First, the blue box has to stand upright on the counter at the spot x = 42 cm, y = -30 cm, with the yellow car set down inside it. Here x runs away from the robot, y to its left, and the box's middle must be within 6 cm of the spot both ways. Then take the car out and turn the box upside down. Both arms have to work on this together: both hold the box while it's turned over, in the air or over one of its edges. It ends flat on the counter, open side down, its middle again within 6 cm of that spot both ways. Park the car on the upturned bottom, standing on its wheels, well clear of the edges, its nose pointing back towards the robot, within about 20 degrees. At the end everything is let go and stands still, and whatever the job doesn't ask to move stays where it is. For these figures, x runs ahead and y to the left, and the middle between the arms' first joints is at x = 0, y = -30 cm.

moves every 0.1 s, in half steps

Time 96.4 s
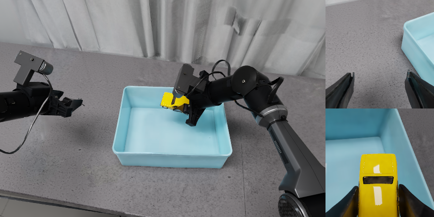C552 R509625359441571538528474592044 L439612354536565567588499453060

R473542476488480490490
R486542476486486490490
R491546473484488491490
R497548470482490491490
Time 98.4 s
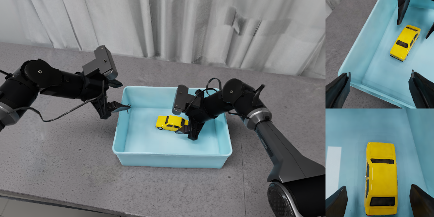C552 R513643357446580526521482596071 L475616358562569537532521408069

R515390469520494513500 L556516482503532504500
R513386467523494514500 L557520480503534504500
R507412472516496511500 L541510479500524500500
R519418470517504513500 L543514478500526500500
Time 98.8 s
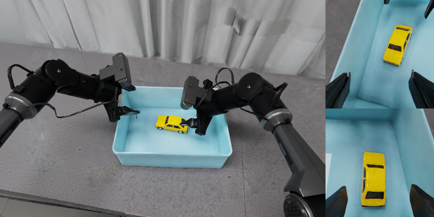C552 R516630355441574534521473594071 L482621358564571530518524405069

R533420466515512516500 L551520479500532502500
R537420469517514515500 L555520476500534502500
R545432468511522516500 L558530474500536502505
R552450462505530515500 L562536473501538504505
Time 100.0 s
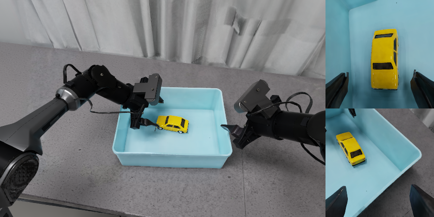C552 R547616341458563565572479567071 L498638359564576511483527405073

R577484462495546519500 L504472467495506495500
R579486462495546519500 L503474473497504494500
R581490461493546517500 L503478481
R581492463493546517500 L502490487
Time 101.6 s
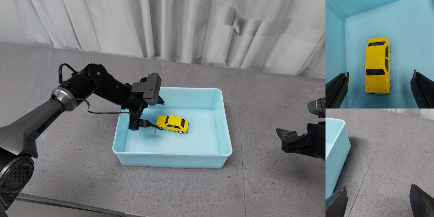C552 R578611327491563577599498513071 L499635356566575508482526405073

R518506489495510507500
R513506492497506505500
R507504495
R501504496
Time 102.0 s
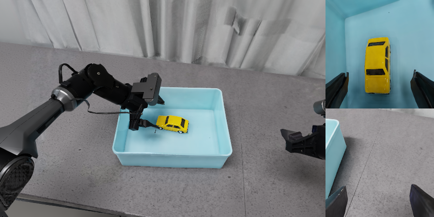C552 R580611327493563577599499510071 L499635356566575508482526405073

R499506496
R499506496
R499506496
R500506498
R500504498
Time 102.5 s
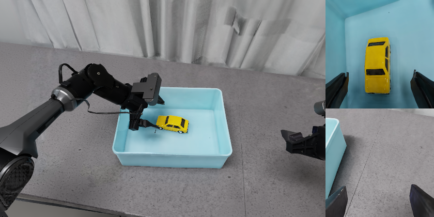C552 R580611326492563577600500510071 L499635356566575508482526405073

hold
hold
hold
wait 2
L506502509495494505500
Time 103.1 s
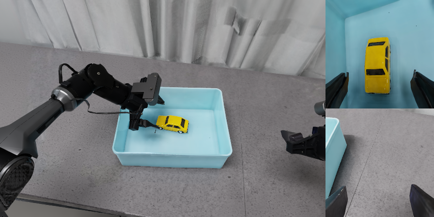C552 R580611326492564577600500510071 L499635356566575508482526405073

L511504516487488508500
L521516525480484514500
L525534526477482518500
L524548518481490518500
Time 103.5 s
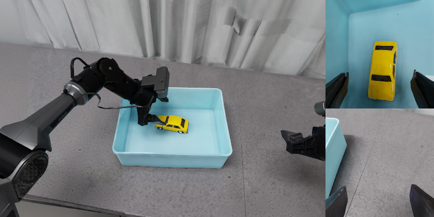C552 R580611326492564577600501510071 L503636359561579506490516402073

L522552512488498514500
L519550507494506511500
L517546505497510509500
L517542505499510506500
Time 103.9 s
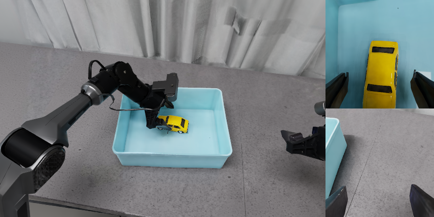C552 R580611326492564577600501510071 L507644360558582500488509401073

L515540505501512506500
L517538503501512506500
L517536503501512506500
L511522502503510504491
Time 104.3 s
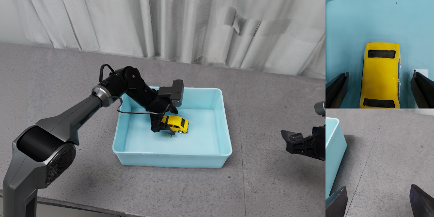C552 R580611326492564577600501510071 L510651359556583496483507402071

L502510502503506504491
L496500503504504501482
L495496505504504501482
L495498505504504501482
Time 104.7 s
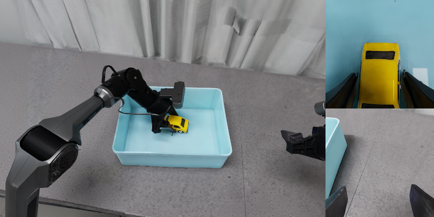C552 R580611326492564577600501510071 L511652359556583495481507402048

L495496505504502501482
L496498503502502502482
L496498503502500502482
L496498503502500502491
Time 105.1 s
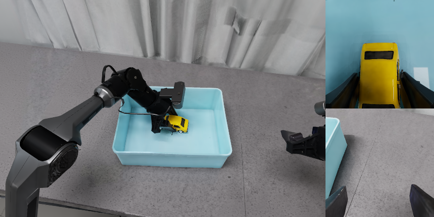C552 R580611326492564577600501510071 L511652359555583495481508402045

L496498503502500500491
L498472502506498497491
L500446502509496492490
L500406502514490485490
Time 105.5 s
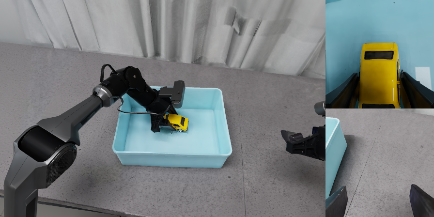C552 R580611326492564577600501510071 L510649359556583498481510402045

L502372502519486478490
L503358504520484476490
L505358505520482474490
L505382507516484477490
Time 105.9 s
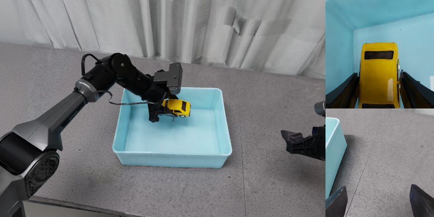C552 R580611326492564577600501510071 L510629359563577509487522403045

L506402509515486479490
L508436511509490484490
L506462513506492487490
L506476513504492489490
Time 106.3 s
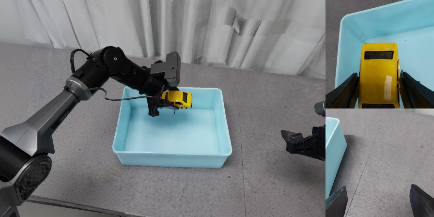C552 R580611326492564577600501510071 L511621359566573514491526404045

L506480513505492491490
L506480513505494491490
L506484511503494493490
L505486507501494494490
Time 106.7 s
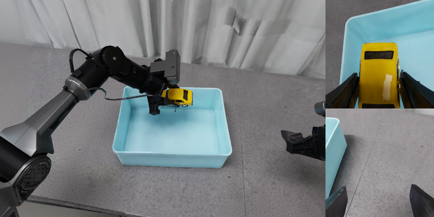C552 R580611326492564577600501510071 L511620360568572516493527404045

L503490506
L503492504
hold
hold
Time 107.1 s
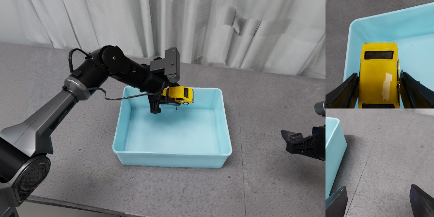C552 R580611326492564577600501510071 L512619361569571517495528404045

hold
L476488504500494500490
L452476506500486498490
L431468510500480498490
L419468512500476498490
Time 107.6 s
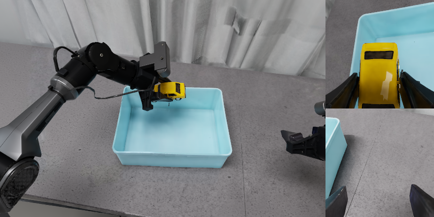C552 R580611326492564577600501510071 L504614362568570522503528404045

L417470513498476498490
L443486510498482500490
L441494510496482503490
L431502512493480505490
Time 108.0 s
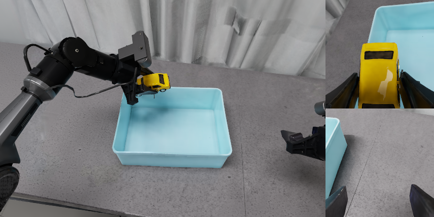C552 R580611326492564577600501510071 L493608363567568530515527405045

L417502513491476506490
L435506511493482505490
L435514509493482505490
L427522511495480505490
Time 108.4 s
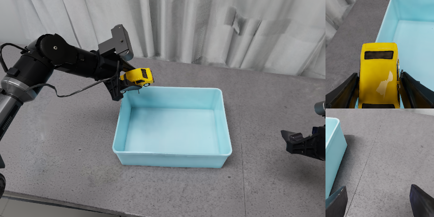C552 R580611326492564577600501510071 L482606364562569537527525407045

L415526513492476503490
L434524516494482503490
L436528517494480503490
L430536518493478505490
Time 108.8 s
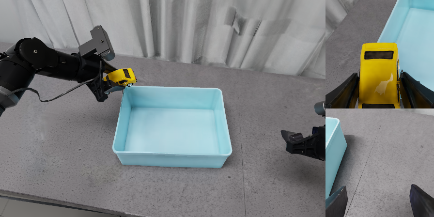C552 R580611326492564577600501510071 L470607365558570542537524410045

L420542518489476506490
L436538517491482506490
L436544517487482506490
L430554516485480507490
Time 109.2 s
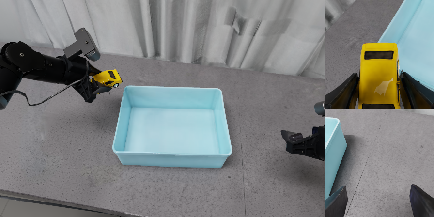C552 R580611326492564577600501510071 L459611367552572546547520414045

L423562514481478507490
L439554511485484509490
L441558510485484509490
L437566511485484507490
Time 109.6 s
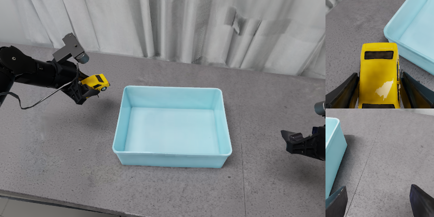C552 R580611326492564577600501510071 L450616368546576546556516419045

L427574513483480507490
L441560512485484507490
L443566510487486506490
L439576511485484507490
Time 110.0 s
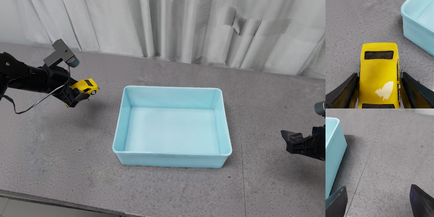C552 R580611326492564577600501510071 L440622369540578548564514424045

L433590512485484507490
L447574509487488506490
L449580509487490506490
L446588507487490504490
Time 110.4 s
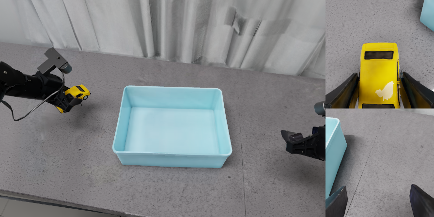C552 R580611326492564577600501510071 L432630370535580549570512430045

L443598508487488504490
L454610506487490504490
L472616503489496504490
L486590498490500504490
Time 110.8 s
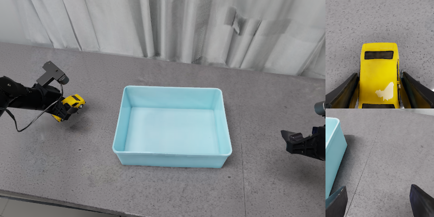C552 R580611326492564577600501510071 L425643371530582549575512435045

L493574497492504501490
L497562496492504501490
L499552494490504502490
L499544492490504502490
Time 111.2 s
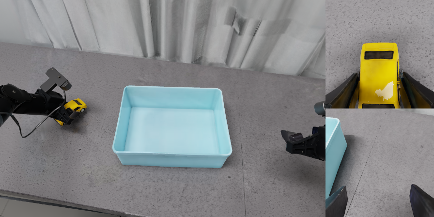C552 R580611326492564577600501510071 L425647371530581550575512435045

R484506515496502501500 L501538492490506502528
R469510530494504501500 L503536491490506502528
R456512548492506499491 L497518480488506502517
R456508561493508495491 L491500469488506502500
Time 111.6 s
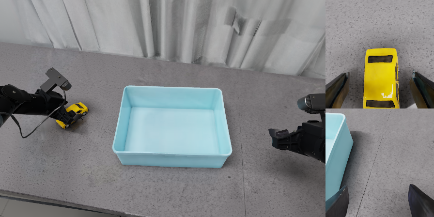C552 R573615330490569572599504509066 L425647371530581550575512435071

R463502557495510493495 L488490468488506502500
R464500559497510492492 L500466465492500499500
R460498564499510492493 L512450465494494499500
R462494563501508492500 L518448466492490499500
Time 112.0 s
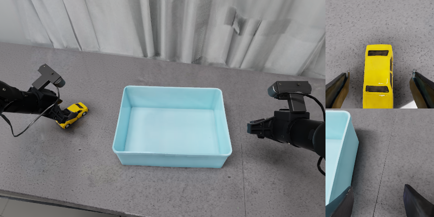C552 R564620338493575566600505505057 L424639367529581551577511437071

R462492563502508489493 L540454473491486497492
R464488563502508489493 L557462478491480497492
R462486561502508489500 L566468482493476495500
R477482545504504489500 L545480490494480499500
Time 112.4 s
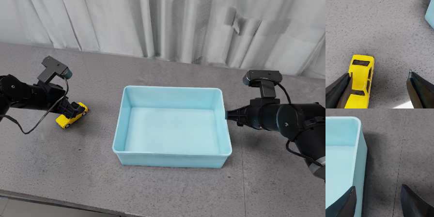C552 R555624348495579561600505501050 L434630364527581552584507446064

R481480540504504489493 L542482497496478501492
R477478543504504489493 L551480499498474500493
R470478550504504489500 L561474499498470500500
R482474536506502489500 L538482506500478502500
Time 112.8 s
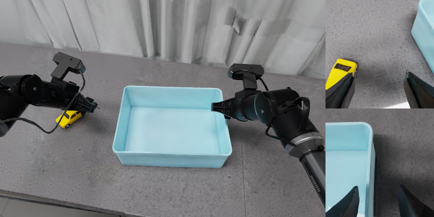C552 R548627354497582557600505498044 L445626362522581554591503458057

R493470528508502488500 L538484506503476504493
R496466525510502488500 L547488504501472506493
R496464525510500488500 L558484504501468504500
R503460518512500488500 L554492507501468506493
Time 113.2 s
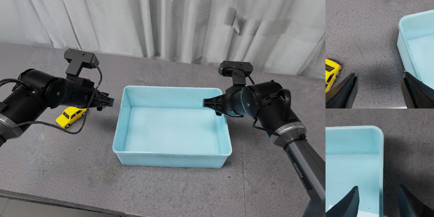C552 R545629358498584555600505497044 L456621360517581557596499473049

R510458510514500487500 L544502510501470508493
R516454507514500487500 L537508514502474510500
R517452505516498487500 L525506516504478511500
R517452505514498487500 L513506518506484513500
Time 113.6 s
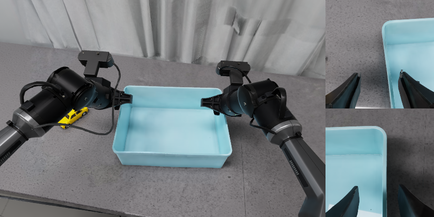C552 R544629358499584554600504497044 L466621359511581557599496486044

R517454505514498487500 L507506519507488515500
R517456503514498489500 L503506520507490515500
R512466500511500494500 L500506520505490517500
R506476501508500497500 L498504521505490517500
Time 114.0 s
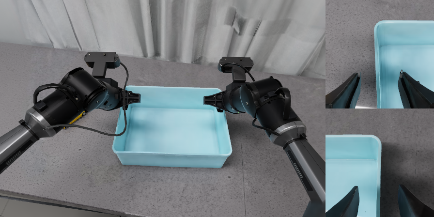C552 R546625359502581558600500497044 L470621358509581557600494492044

R502488502 L495504519507492517500
R501496504 L495504519507492517500
L492504522507492517500
L486504523507494519500
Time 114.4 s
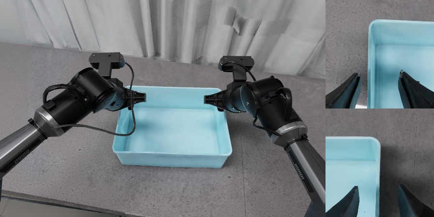C552 R546624359502581559600499497044 L473621358508582557600493496044

L481502522509498519500
L478502522510498521500
L478502522510498521500
L478502522509500519500
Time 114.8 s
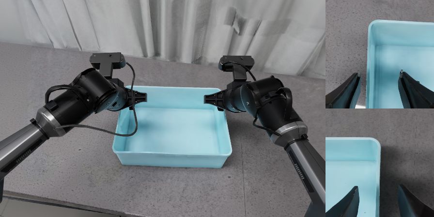C552 R546624359502581559600499497044 L473621358507581558600494497044

L478502522507500519500
L479502520507500517500
L482500515507500515500
L486496511506500509500
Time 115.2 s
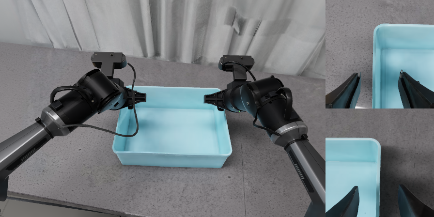C552 R546624359502581559600499497044 L471622360502580560600500497044

L491496506503500506500
L494498503
hold
hold
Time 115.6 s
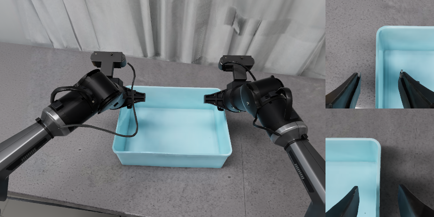C552 R546624359502581559600499497044 L470621361501580560600501497044

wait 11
R499526506489500504492 L497526507497500492495
R496552513477500506492 L494550513491502485495
R495578517469500508493 L498572523491502481495
R493596516467500508500 L505580528491502481495
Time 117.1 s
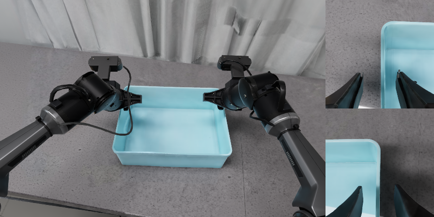C552 R546630363500585552600502496034 L468629363505582557600496497037

R493588516475498506500 L511572529495502485495
R492572514485498505500 L513562530498502490500
R495542505492498501491 L513538518499502492495
R494516499496498503491 L512516508499502492495
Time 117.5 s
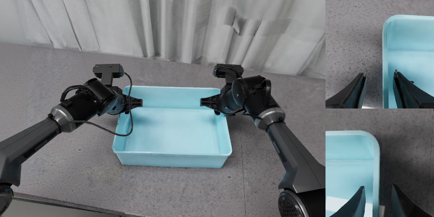C552 R546641366499589546600503496027 L468639368507583555600494496030

R495506493496498503482 L510504500501500494495
R494504491496498501484 L510500498501500494495
R494504491496498503487 L510500498501500494495
R494504491496498503491 L508500499501500494495
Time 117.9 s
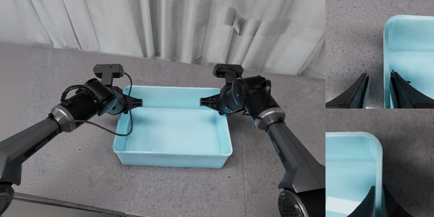C552 R546641366499589546600503496004 L469639368508583556600493496023

R496504490 L508500497499500494495
R497504492 L506500497499500496495
R497504492 L504498497499500496495
R499504492 L502498498500500498495
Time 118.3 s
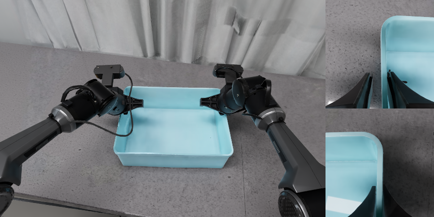C552 R546641366498589546600503497003 L469639368509583555600492496015

R499504492 L500496498500500500495
R499504494 L500496500502500500495
R499504494 L500496500502500500495
R499504496 L498498500500500500495
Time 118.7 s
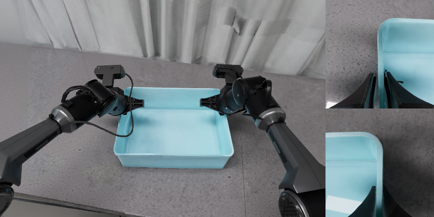C552 R546641366498589546600503497003 L470639367510583555599491495006

R499504496 L496498501500500500495
R499502496 L494498501
R500504498 L494498501
L494500501
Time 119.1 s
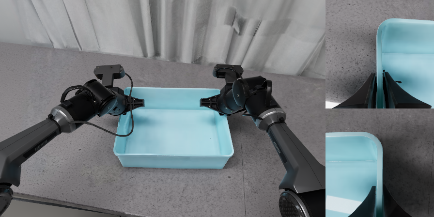C552 R546641366498589546600504497003 L471639367511583555599489496003

R500466500506502499498 L494464501507500503509
R500430502514500500498 L496428503513500502500
R506398511530498499498 L501400506523498502500
R512370524546496496498 L508380513532498498500
